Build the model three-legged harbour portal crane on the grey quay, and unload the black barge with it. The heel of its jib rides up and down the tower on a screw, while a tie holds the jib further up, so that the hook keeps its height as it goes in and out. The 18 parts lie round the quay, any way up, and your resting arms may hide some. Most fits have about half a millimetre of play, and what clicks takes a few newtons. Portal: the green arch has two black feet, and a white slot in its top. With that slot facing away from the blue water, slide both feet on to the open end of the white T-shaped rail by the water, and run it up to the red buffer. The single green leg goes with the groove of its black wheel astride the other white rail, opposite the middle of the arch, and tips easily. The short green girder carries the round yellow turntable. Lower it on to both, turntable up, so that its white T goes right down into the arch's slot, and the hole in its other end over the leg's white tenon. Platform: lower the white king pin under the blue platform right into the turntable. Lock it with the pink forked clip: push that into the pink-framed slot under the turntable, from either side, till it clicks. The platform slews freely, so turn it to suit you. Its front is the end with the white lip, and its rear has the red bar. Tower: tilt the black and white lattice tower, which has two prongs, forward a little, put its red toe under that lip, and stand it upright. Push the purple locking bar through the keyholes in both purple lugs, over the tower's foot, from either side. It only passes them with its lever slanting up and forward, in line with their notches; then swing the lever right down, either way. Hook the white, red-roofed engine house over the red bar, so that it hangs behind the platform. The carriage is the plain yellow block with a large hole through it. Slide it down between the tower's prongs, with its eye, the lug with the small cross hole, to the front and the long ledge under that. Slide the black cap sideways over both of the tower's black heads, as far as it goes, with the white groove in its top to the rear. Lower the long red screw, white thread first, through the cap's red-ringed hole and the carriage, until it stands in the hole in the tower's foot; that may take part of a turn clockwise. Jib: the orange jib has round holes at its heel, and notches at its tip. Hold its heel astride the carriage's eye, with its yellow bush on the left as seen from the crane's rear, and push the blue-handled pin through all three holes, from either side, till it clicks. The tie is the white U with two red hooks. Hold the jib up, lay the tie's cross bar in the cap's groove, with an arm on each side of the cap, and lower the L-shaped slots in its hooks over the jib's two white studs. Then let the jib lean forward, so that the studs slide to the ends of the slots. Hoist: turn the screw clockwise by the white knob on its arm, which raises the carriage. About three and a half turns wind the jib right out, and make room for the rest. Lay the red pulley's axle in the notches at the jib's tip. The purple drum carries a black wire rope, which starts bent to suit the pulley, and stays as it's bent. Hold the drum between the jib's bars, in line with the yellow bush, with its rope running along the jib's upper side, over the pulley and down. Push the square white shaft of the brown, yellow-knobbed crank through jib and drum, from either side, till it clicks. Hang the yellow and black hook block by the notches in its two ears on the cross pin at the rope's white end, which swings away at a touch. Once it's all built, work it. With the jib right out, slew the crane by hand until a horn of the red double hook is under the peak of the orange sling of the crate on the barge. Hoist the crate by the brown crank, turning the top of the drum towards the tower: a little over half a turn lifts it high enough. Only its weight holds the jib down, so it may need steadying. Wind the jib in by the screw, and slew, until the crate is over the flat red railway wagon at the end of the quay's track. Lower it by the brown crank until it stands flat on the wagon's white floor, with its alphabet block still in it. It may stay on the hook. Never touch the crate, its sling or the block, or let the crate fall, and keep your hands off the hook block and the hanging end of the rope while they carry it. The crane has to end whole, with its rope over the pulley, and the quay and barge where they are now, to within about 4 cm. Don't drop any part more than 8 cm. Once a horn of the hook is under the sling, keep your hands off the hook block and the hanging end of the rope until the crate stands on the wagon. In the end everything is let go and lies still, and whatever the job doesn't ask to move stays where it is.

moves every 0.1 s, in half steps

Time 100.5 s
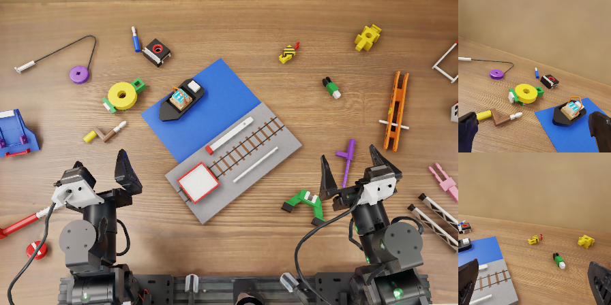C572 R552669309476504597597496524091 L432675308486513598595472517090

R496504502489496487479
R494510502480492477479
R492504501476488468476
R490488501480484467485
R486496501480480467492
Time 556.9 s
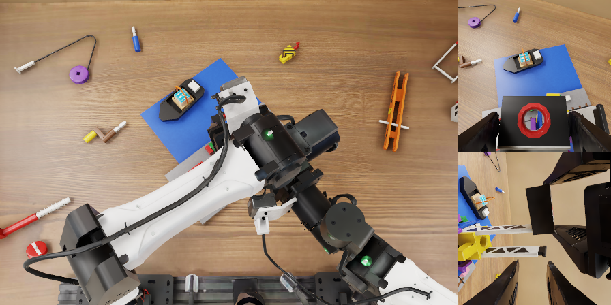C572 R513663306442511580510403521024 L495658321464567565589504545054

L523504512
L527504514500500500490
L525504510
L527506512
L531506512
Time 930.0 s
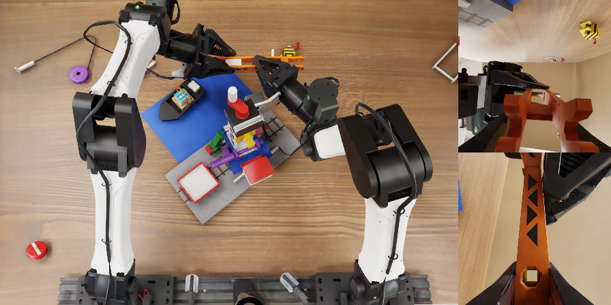C572 R510687369433504574491400497022 L496686366591541496503503600037

R504496502 L473482514512502499500
R502498502 L481488513514504497500
L485492511512504497500
L485492511510504497500
L487490511510502497500
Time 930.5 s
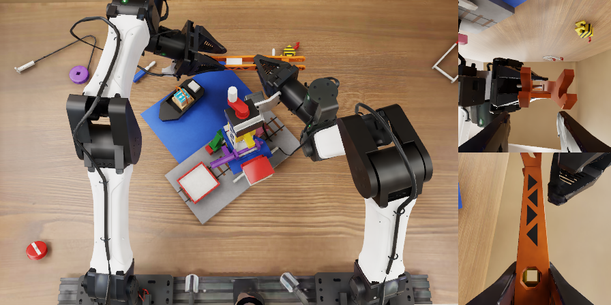C572 R510687369434504575491400497022 L492684367591541496503502600037

L487490511512502497500
L489488509510502497500
L493488510508502497500
L497490512510502497500
L501496510508502497500
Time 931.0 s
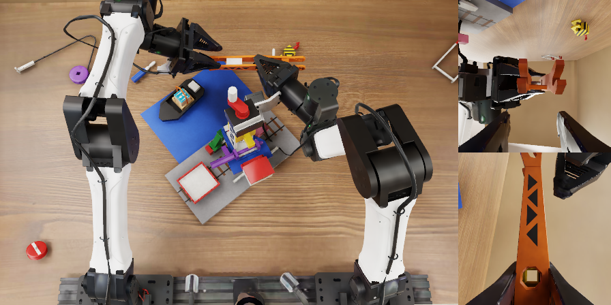C572 R510687369434504575491400497022 L490682367591541497503500600037

L501500508506502496500
L501498508506502496500
L503498508506502496500
L502498506504502498500
L502496504
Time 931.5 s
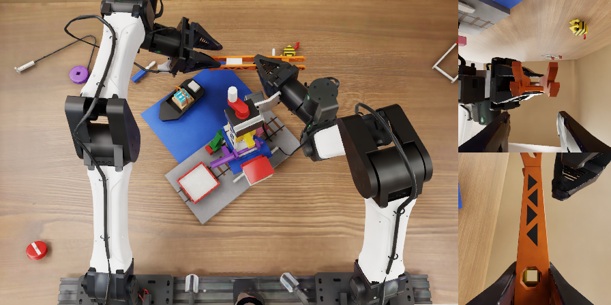C572 R510687369434504575491400497022 L490683368591541497504498600037

L502496502
hold
hold
hold
L506486502516506499500
L510474505532510498500
